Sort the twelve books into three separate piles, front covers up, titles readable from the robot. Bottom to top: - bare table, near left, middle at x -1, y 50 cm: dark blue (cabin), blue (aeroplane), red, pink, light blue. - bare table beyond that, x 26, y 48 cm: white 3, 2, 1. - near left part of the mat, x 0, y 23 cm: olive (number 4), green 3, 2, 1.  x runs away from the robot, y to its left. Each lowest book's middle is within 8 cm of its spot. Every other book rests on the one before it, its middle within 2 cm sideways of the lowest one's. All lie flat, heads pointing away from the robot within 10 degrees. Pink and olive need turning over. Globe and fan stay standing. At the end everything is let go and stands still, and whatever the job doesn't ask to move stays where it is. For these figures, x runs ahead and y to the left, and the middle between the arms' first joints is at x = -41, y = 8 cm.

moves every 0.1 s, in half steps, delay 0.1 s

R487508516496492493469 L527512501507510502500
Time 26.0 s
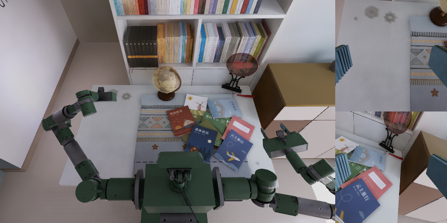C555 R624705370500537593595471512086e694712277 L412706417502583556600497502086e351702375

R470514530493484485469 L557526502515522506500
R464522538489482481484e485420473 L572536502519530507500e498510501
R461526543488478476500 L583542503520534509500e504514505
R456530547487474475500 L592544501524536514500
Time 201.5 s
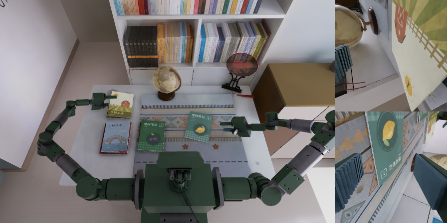C555 R584771409423554533451416521064e669664346 L398777469584540537457590500086e337720363

R439452520499494493515 L433502501500500528500
R400464534497494487500 L426502502500500531500
R383486538497492487500 L442468502501500523500
R379508539497492487500 L456434500502500512500
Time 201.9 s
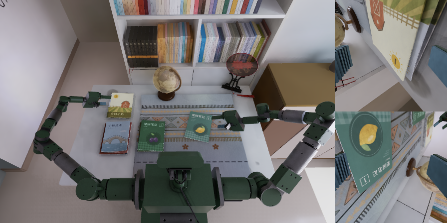C555 R565762415425559529444419519087e650653354 L383776469573558536438579500086e336712361

R374516540496492485500e358476579 L506418482500500503500
R373518538496492485500e341478568 L551414465496498498500
R374520540497492487500 L584438451495498497500
R376520538497492487500 L606464440495500497500
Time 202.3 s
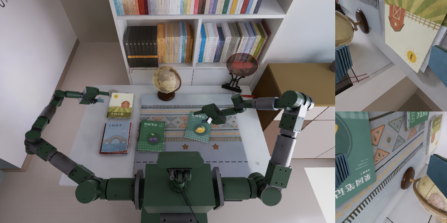C555 R539765425430568524435426519087e620649368 L392759463573558536439579498086e333703355

R386538532495492488500 L609476437495500497500
R397556529497492487500 L609480437495498497500
R436558517498496491500e404536528 L611480439496498495500
R470556504499496496500 L612480438496500495500
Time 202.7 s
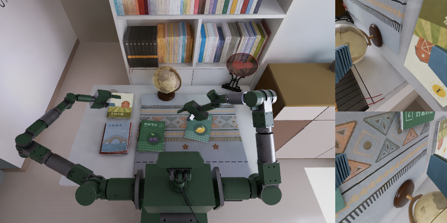C555 R519773431434573520430431518087e595652375 L413756450574558534441580493086e330698349

R490532503 L611482436495500497500
R498508501 L611482436495498497500
L612482438495498497500
L612482438495500497500
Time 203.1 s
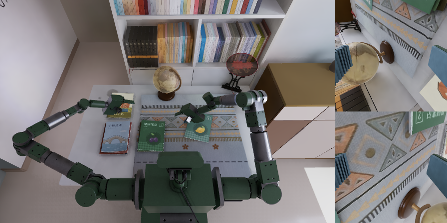C555 R516780431435574518429433519087e590657378 L438752436576557532444582488086e331693349

L612484438495500497500e534462531
L614488436495500497500
L605514441495500497500
L596536446493500498500
